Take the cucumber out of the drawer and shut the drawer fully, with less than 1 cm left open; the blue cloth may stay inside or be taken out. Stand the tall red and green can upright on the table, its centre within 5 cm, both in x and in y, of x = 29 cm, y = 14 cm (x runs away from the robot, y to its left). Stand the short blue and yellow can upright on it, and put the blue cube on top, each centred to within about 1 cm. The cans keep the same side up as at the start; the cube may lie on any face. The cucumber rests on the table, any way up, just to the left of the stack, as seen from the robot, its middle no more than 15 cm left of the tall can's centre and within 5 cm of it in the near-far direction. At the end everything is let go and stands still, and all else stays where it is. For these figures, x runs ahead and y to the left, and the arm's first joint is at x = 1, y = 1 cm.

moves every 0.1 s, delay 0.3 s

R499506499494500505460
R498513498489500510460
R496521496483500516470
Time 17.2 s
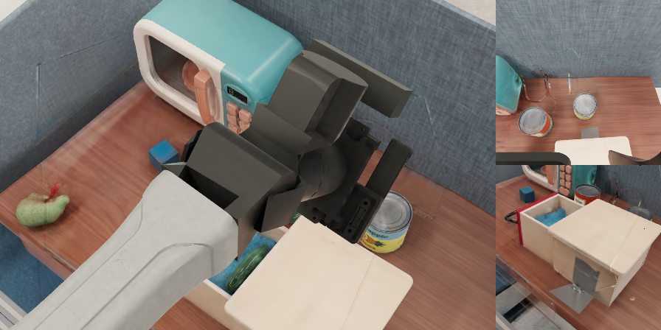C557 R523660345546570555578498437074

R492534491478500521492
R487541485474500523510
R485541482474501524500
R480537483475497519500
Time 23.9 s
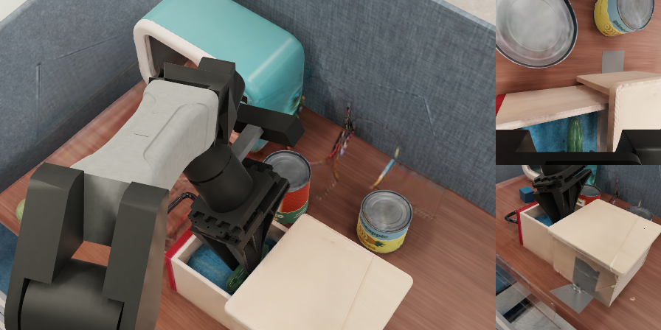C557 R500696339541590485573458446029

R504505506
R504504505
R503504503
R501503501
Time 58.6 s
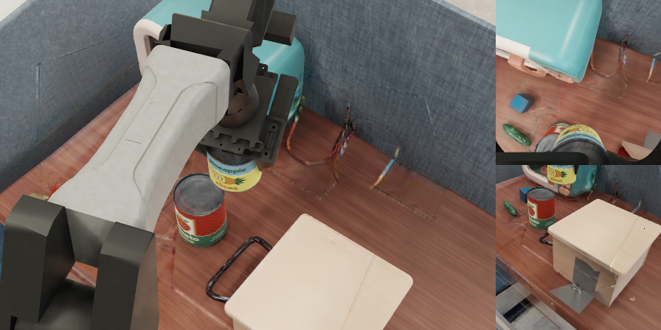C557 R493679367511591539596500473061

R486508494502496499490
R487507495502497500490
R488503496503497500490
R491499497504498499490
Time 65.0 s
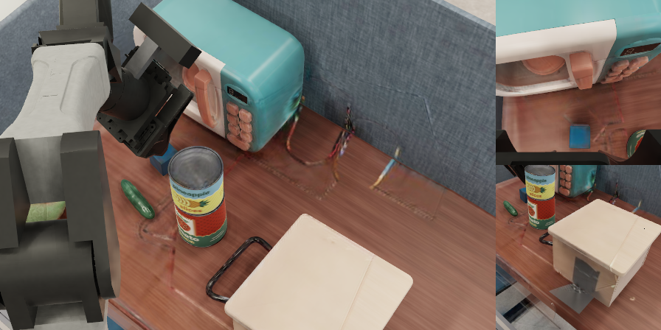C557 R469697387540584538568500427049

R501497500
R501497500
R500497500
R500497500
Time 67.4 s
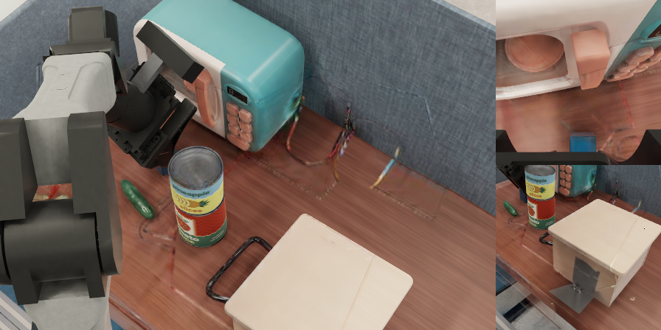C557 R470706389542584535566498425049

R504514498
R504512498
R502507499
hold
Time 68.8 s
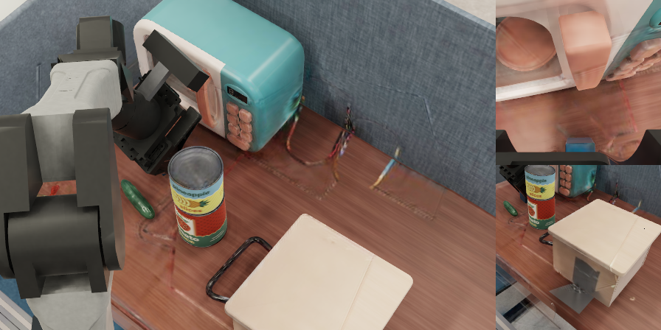C557 R471710389542584534565498424037

R500499499500500500489
R500499499500500500489
R500486498
R501473497
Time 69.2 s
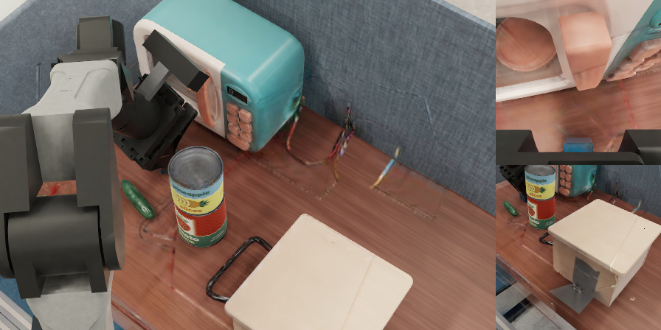C557 R471710389542584534565498424028

R501459496
R501446497
R502434501503500500490
R502431501504500500490
R503434496
R504439491
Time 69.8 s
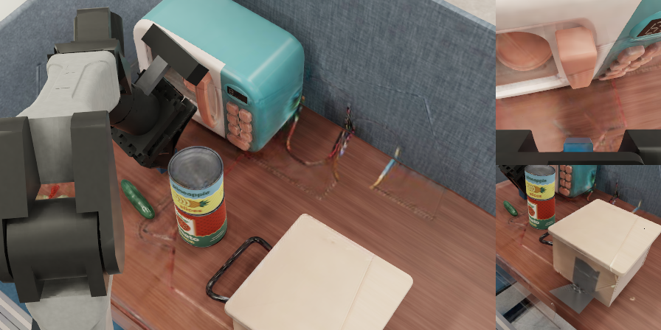C557 R471702388543584533565496424028

R506443486
R508443483
R513449474
R517454467499502500490
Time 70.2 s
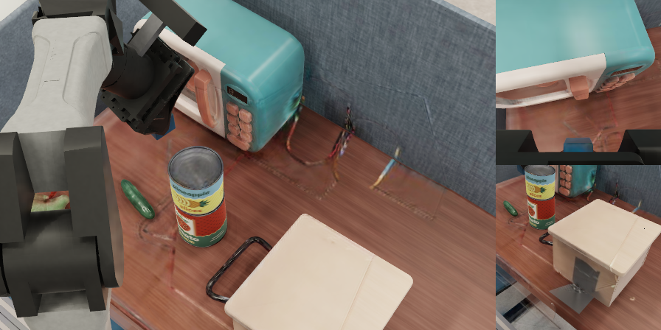C557 R471686389543583535565499424028

R519461460
R519469456499503501490
R517478454498502501490
R513485457497502501490
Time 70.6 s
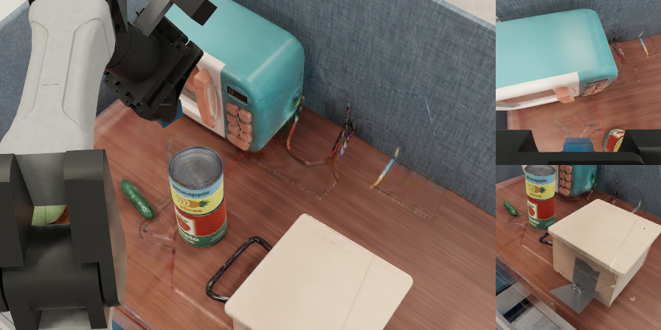C557 R477674383544583535563499422028

R509488466
R505496474
R503502479
R501505483
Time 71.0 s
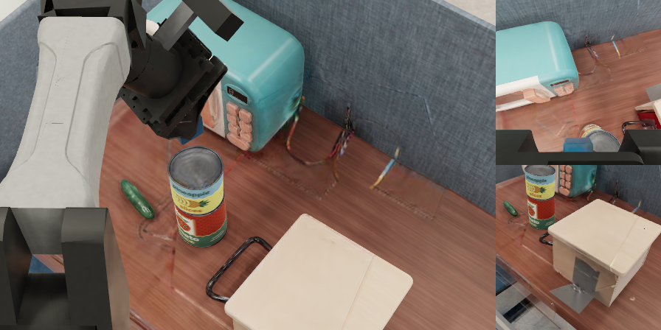C557 R483669371546583532560498420028

R500502491502499502490
R499498498505499502490
R498497502506499502490
R498497504506499502490
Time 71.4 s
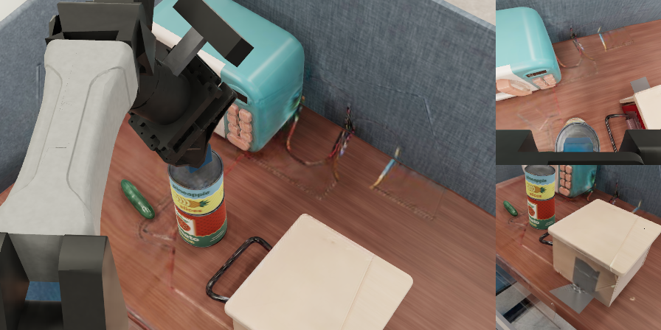C557 R485672363547584527559493420028

R498499505505499502490
R498499505505499502490
R497497505505499502490
R497494505505499502490
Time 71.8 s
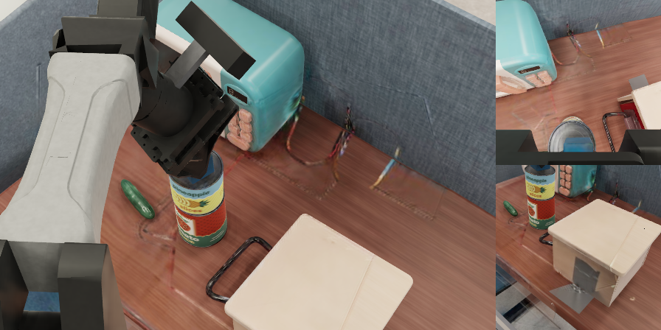C557 R485675363547584527559493420028

R497493505505499502490
R497493504505499502490
R497493503504499502490
R497493503504499502490
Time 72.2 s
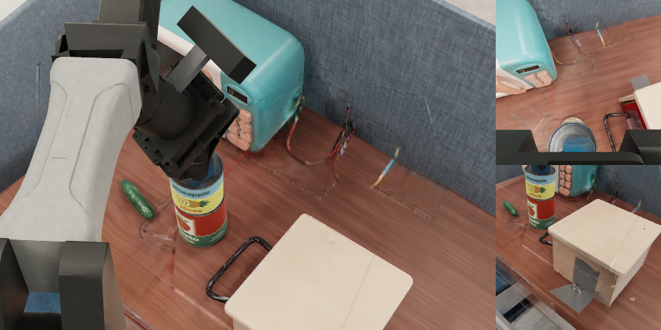C557 R485676363547584528559494419028

R497493503504499502490
R497494503503499502490
R498497502
R499499501
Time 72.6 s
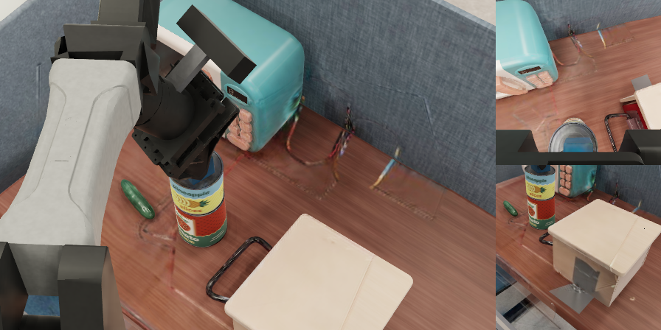C557 R485675363546584530559496419028

hold
hold
hold
R501501503
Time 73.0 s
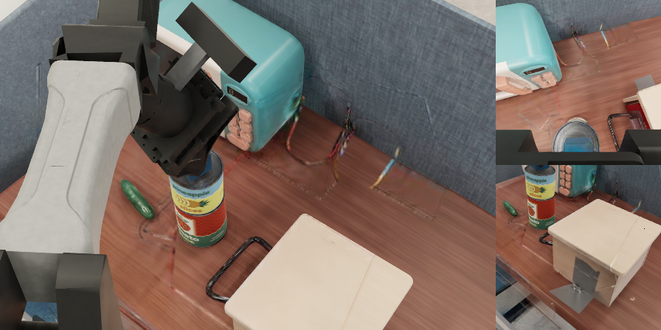C557 R484674364545584531560498420028

R503503505
R503504505
R502505504
R500505503498500500521
R500505502498500500521
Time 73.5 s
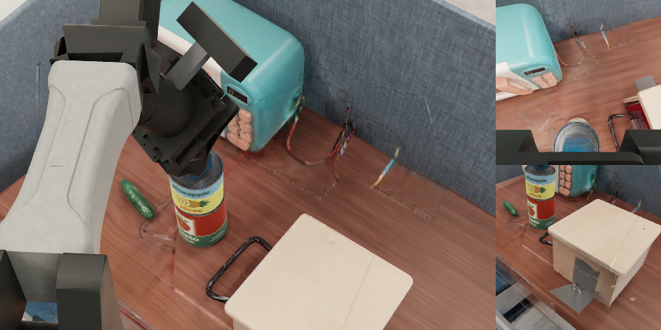C557 R485674364545584532560499420028

R500506501498500500517
R500506501
R500505501
R500505501
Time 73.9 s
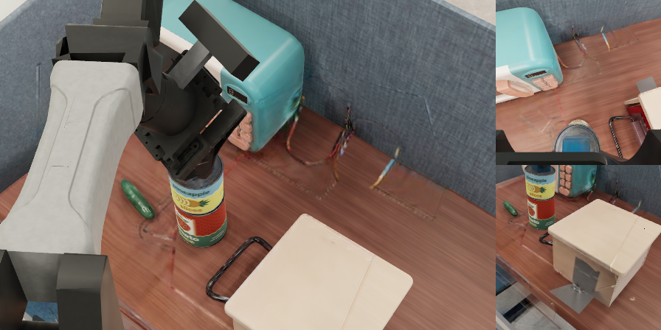C557 R485674364545583532560499420048

R500505501
R499492501
R499480500
R495468497500500500527
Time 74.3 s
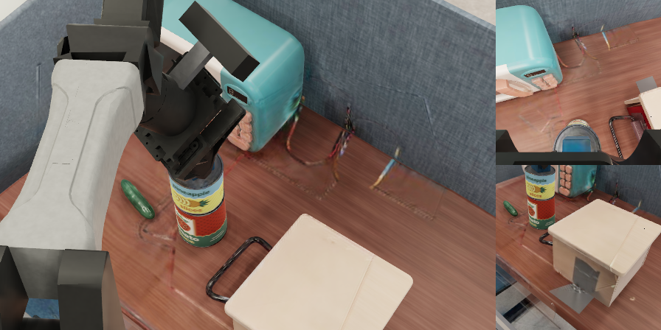C557 R485675365545584531560498420047

R491464491499500500527
R489471485497500500516
R488478481495501501500
R491488481495501501500
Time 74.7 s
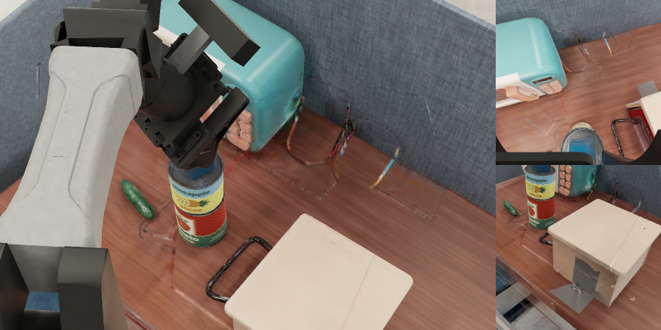C557 R485667367545582535560501420076

R494494484495502500500
R496498487496502500500
R497497490497502500500
R498496492
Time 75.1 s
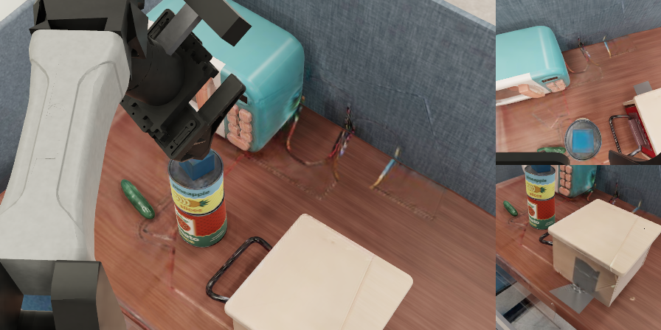C557 R483662365544583534561500421074

R498496493
R498497494
R499498496
R501498497
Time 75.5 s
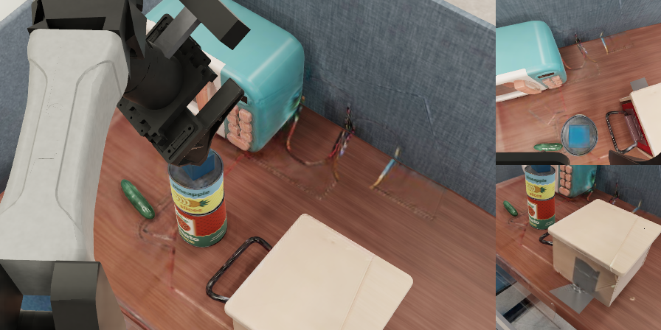C557 R482662363544584532560499420074

R502498499
R502498500
R502498501
R501498501
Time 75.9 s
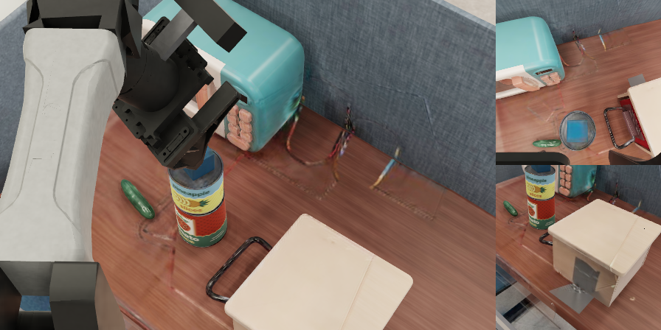C557 R482662362544585530559498420074

R501498501
hold
hold
hold
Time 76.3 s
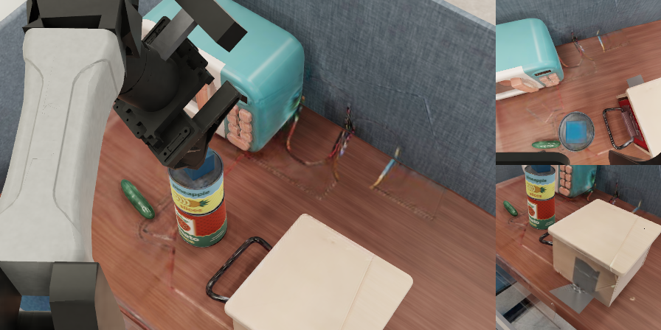C557 R482662362545584530559497419074

hold
hold
hold
hold
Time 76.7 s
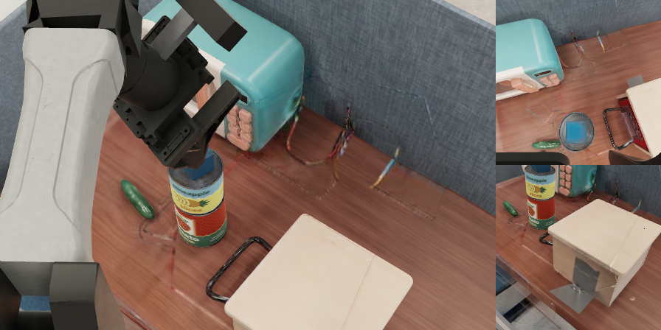C557 R482662362545584530559497419074

hold
hold
hold
hold
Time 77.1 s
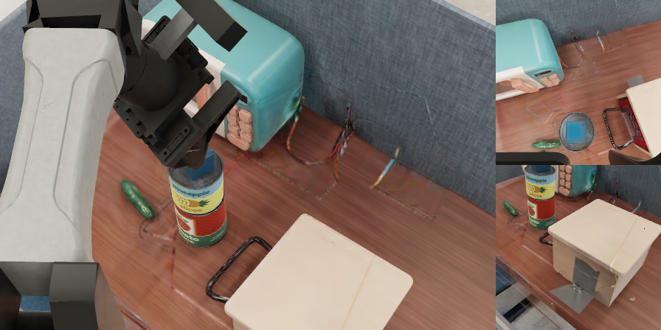C557 R482662362545584530559497419074

hold
hold
hold
hold
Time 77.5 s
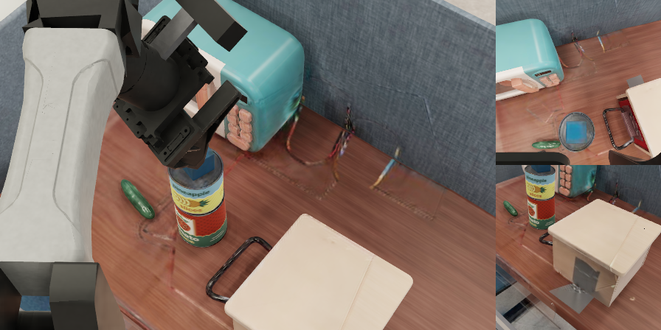C557 R482662362545584530559497419074

done
